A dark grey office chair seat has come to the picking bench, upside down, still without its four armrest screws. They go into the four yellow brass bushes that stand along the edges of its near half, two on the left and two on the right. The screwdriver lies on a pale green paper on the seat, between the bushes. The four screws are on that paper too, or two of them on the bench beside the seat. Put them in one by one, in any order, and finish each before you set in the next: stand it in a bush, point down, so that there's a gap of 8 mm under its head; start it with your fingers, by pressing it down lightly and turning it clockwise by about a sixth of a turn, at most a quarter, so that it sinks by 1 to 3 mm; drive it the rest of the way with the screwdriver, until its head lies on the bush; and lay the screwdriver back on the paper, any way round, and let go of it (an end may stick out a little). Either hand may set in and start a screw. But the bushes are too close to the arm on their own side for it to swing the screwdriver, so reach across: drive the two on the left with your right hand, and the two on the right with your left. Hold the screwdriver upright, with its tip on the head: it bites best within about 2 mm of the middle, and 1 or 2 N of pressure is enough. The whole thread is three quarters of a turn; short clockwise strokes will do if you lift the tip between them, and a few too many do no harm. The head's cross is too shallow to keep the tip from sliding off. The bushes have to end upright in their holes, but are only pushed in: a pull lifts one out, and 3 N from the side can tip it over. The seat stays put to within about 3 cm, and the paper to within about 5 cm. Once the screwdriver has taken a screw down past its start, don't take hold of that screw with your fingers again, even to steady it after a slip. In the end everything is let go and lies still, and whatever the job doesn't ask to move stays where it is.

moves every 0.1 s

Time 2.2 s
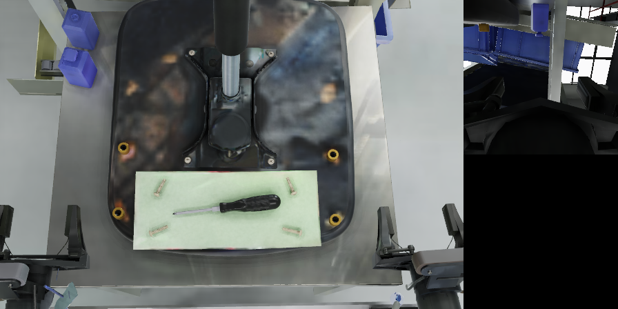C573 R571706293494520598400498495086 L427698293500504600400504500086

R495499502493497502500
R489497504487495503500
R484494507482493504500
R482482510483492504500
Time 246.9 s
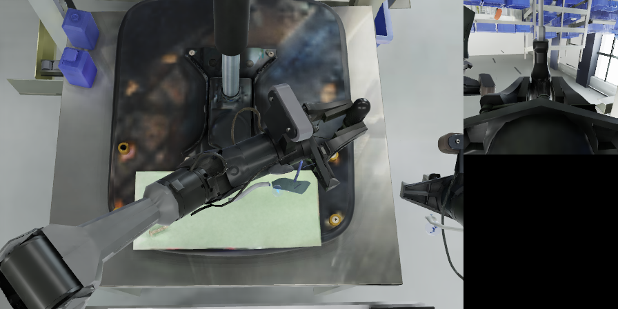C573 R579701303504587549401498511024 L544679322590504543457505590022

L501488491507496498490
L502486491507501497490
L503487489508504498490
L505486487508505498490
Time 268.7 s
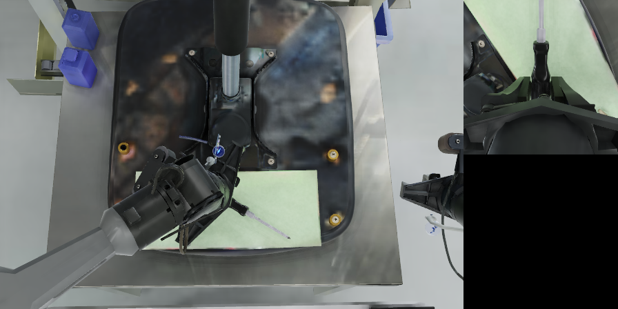C573 R579701303504587549401498511024 L494706299512597520451523416021

L488514512504501510490
L488513512504501510490
L489511511504501509490
L491507509503501507490
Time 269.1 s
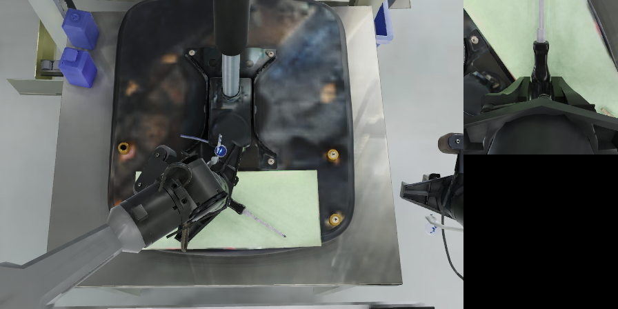C573 R579701303504587549401498511024 L493709301508598520449521416021

L493503507503501505490
L495500504502500503490
L497499502
L498500500
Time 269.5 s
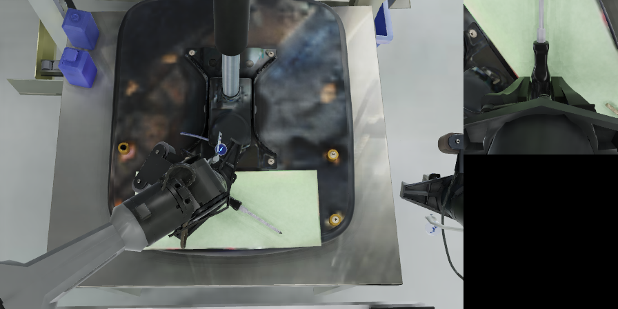C573 R579701303504587549401498511024 L492709303504597523448522417021

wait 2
L499503499
L500506499499500501490
L500507499
L500508499
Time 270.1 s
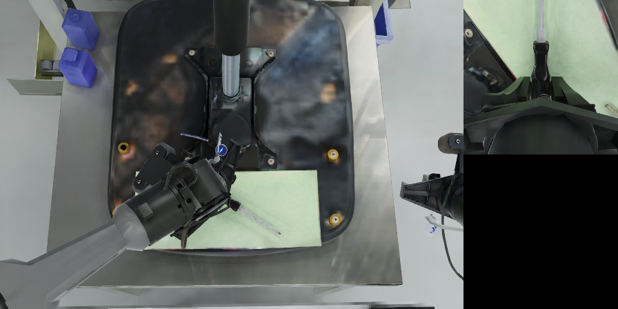C573 R579701303504587549401498511024 L491710303503597522448521417021

L500507499499501501490
L501505500499501500517
L502503500500501499517
L502502500500501499514
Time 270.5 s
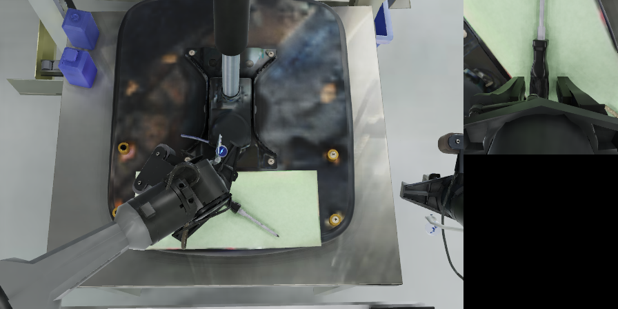C573 R579701303504587549401498511024 L491712302502598521448519417036

L502501500
L502501500
L502501500
L502501500
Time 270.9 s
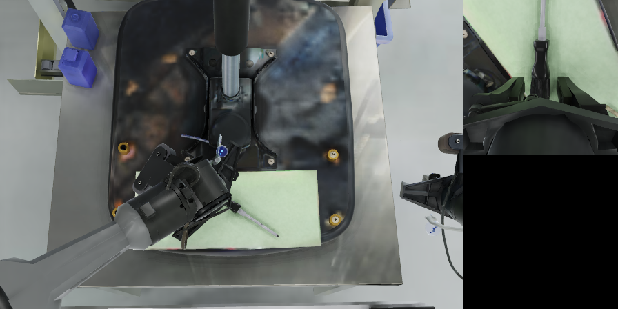C573 R579701303504587549401498511024 L491712302502598521448520417037

hold
hold
hold
hold
L500489500500499499500
